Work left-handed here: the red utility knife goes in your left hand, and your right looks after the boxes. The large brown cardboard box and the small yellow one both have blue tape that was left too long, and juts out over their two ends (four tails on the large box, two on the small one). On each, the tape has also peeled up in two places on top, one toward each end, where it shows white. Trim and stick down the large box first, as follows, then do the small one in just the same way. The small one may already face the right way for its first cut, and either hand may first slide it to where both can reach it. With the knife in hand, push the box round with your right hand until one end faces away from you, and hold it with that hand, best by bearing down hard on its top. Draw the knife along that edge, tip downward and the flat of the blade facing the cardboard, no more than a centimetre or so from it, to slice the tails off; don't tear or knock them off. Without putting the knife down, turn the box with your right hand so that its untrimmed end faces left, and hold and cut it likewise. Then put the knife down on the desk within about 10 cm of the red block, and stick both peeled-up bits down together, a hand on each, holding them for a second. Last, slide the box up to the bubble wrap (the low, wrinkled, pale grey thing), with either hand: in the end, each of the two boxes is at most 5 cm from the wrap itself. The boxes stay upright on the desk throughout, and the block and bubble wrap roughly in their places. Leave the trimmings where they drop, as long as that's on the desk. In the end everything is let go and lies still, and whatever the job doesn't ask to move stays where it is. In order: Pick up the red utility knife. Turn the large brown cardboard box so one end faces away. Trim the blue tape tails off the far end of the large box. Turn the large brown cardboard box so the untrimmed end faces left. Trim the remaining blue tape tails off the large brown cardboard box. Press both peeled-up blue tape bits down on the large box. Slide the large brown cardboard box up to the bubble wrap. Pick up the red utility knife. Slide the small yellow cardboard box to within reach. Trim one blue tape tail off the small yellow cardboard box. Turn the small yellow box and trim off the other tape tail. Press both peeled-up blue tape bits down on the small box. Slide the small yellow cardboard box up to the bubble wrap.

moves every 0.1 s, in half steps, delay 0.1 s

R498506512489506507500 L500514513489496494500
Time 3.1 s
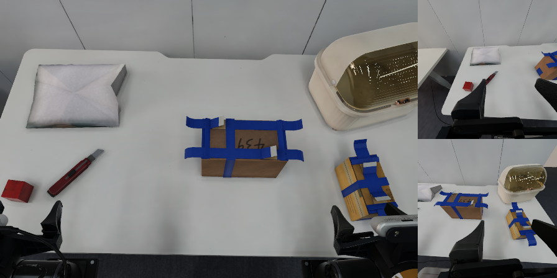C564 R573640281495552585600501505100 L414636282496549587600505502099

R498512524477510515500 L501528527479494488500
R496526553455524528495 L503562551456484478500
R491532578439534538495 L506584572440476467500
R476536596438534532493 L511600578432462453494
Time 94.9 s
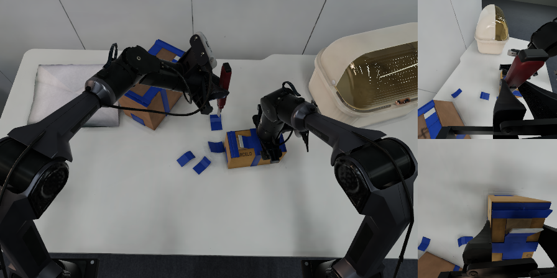C564 R539691337504600505514504401078 L508643353579558521531493405028

R522568438473496489490 L493510497495502503490
R522568438473496489490 L493510497
R522568438473496489490 L493508497
R523568436472496487490 L496506499
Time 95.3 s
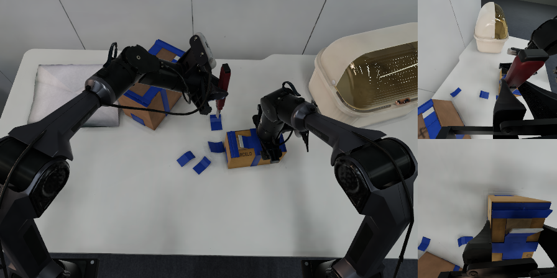C564 R539691337504600505514504401078 L507643352578559519530491405028

R523568436472496487490
R523568436472496487490
R522568438473496489490
R522568438473496489490
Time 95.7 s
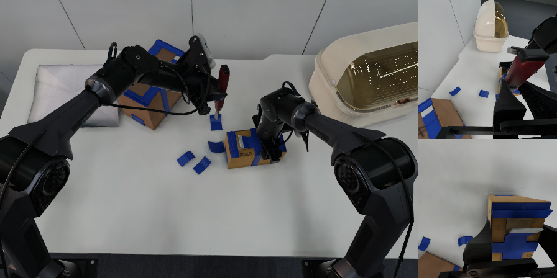C564 R539691337504600505514504401078 L506644352578560519530491405028

R522568438473496489490
R522560441474496487490 L483502496503498505490
R521554445476496488490 L464506491506498512490
R521538455482496491490 L421516483512496530490
R518522465486496491490 L388520473517494542490
R515514471489496491514 L360526469521494550490
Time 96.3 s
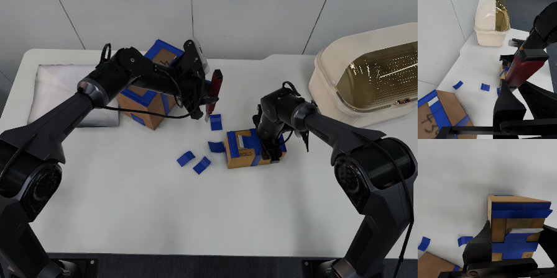C564 R539691337504600505514504401078 L499646350572567520530496405028

R514502480493496492506 L346528471524494556490
R514500480493496492518 L342534473525494559490
R512492489497496495513 L342538473523496560490
R510486490498496496508 L342542473521498560490
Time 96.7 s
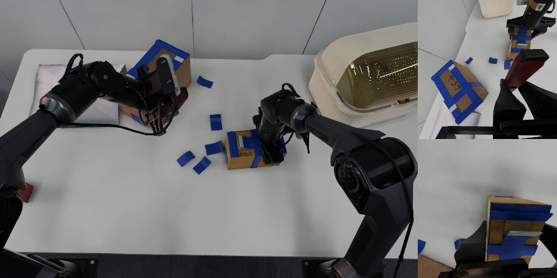C564 R541693336505600503514502401095 L474651343548583529529516406028

R508480491 L342546473519498559490
R508458491500496497500 L345550472515500558490
R508438491501496498500 L348552472510502557490
R508422493504490501500 L351558472505504558490
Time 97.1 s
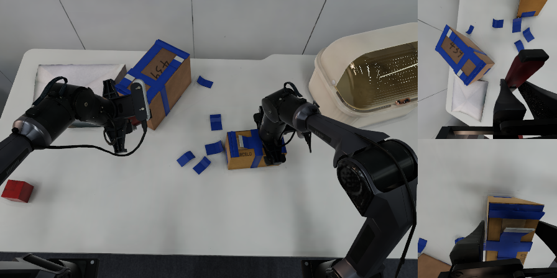C564 R541689335506600503515502401099 L448660337518592534520531407028

R504414495506486502500 L353560471500506557490
R502426494505464507491 L355566473495508557490
R502440494502444510491 L356568471489510555490
R503458497504422511484 L359574471483510553490
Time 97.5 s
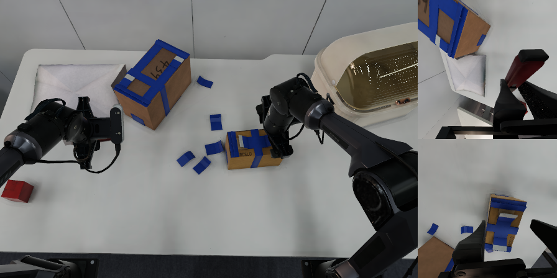C564 R541677336502600508526507404093 L424670331488594531507532406028

R503468500504408511488 L361582468475512550490
R503474500510400510483 L366588466470512543490
R500476500512398510488 L367588464467512540490
R500478500517398511483 L378590466468512533490
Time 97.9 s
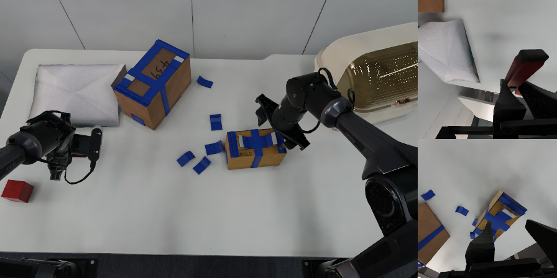C564 R542673337490599508568513428071 L400683326464591519496518402028

R499482502520398511488 L390590468469512529490
R499484502524398509484 L424588477478510518490
R497484503529400508489 L451586484484508510490
R497486503532400508483 L479576488492506504490
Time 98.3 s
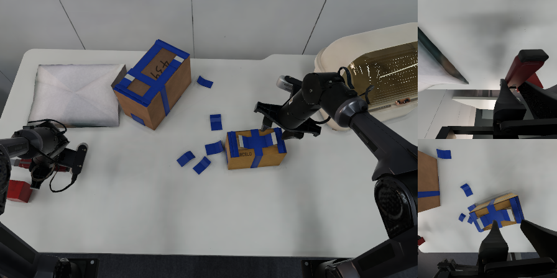C564 R542671337478597509594524477050 L383697322451587507491502400028

R499486504536402506488 L495568491494506501490
R499488504537402505483 L502550491
R499490504540404504488 L505536491
R498490506544404502484 L505522491497504497514
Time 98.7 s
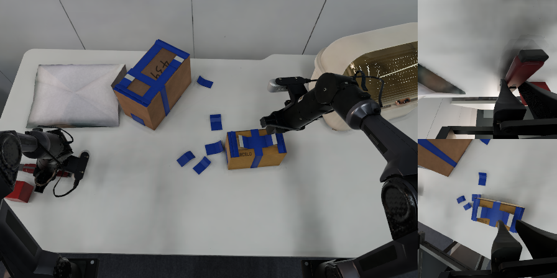C564 R542669339467594511590527534028 L381706322450586506489500401028

R498492506546406501489 L504514488497502497507
R498492506547410499488 L504510488496502499529
R497492503547416499492 L506510487496502499523
R499494502538434500491 L504510488496504499512
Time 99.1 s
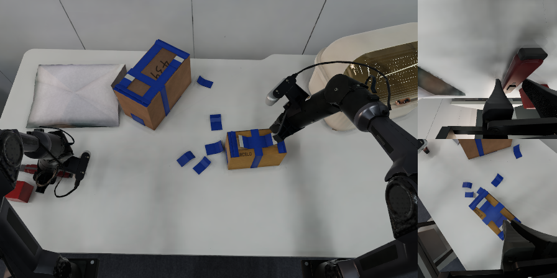C564 R542669340459590514559515579007 L381707322450586506489501401052

R497494500528452500500 L503510487
R497494500517472501500 L504510488
R497494497510486500500 L503506493
R497494497504494501500 L504504495
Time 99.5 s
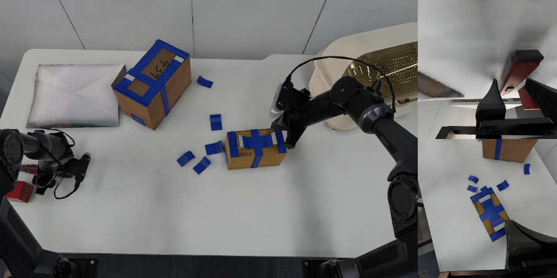C564 R542669340454588516536502593000 L381708321450586506488500401058

R498496496 L504504495
R498494496 L503504497
R498494496 L503504497
R498496496 L503504497
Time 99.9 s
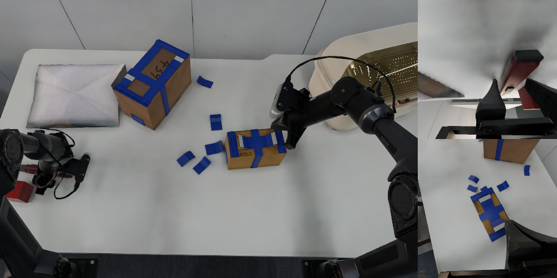C564 R542669340454587516535501594000 L381708321449586506488500401058

R497498497 L503504497
R498498499 L503504497
L503504497
L504502498
L503490500
L501478498
L513450500503500497500
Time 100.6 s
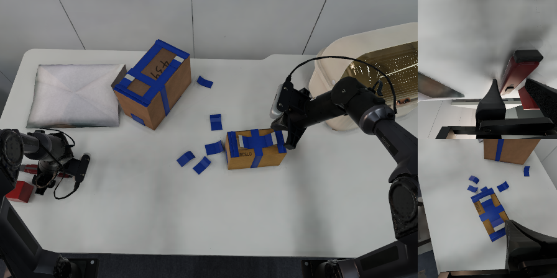C564 R542668340454587516535501594000 L381708321450586506487499401058

L524426509507498495500
L559418522513498487495
L593422529518498481495
L628428539523496472491
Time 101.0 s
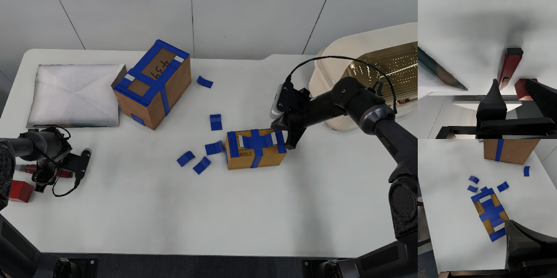C564 R542668340454587516535501594000 L387699322455589508488503401056

L647434547525496466493
L658438546523496462491
L661442543521496458494
L665442538516496454491
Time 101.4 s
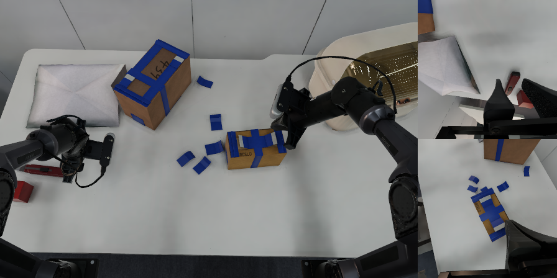C564 R542668340454587516535501594000 L411691328472594519492518402044

L667444535515496453493
L670444532511496452491
L672446529506496451494
L673446524503498451491
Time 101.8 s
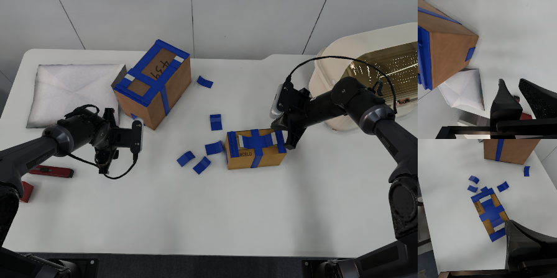C564 R542668340454587516535501594000 L438684334496597526500526403032

L674452520499498450493
L676458514493500451491
L677458510492500450494
L678456505491500451491
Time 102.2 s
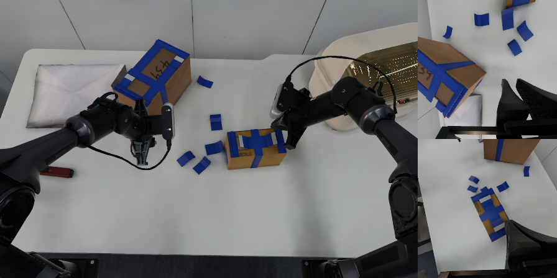C564 R542668340454587516535501594000 L465678337521595525509523403021

L679456501489500450493
L679454498486500450492
L680452497485502449495
L674450492485502452500
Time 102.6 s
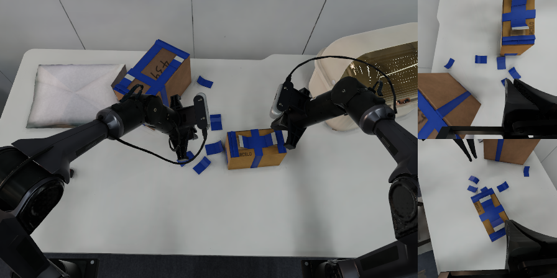C564 R542668340454587516535501594000 L493675338544588519516513402008

L668448487484502453500
L633454484487502462493
L601458486491504470493
L559466491495504481500
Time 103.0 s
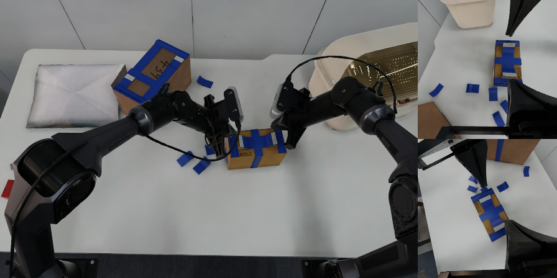C564 R542668340454587516535501594000 L517671337562577513519501402000

L534470496499504489500
L519474495501504493500
L515474494502504494500
L515476494502504494500
